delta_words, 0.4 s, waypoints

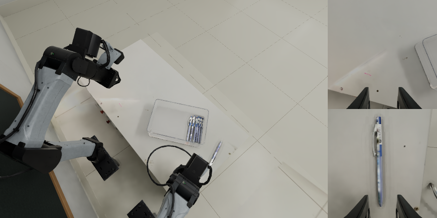R 92 730 41, 17 97 16, 70 0 -72, 28. L -191 533 393, 28 87 41, 83 0 -56, 29. Camera 809, 0 90 44, 100 0 0

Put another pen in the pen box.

R right 12 down 65 away 16 ccw 1 L right 0 tipaway 0 open 1
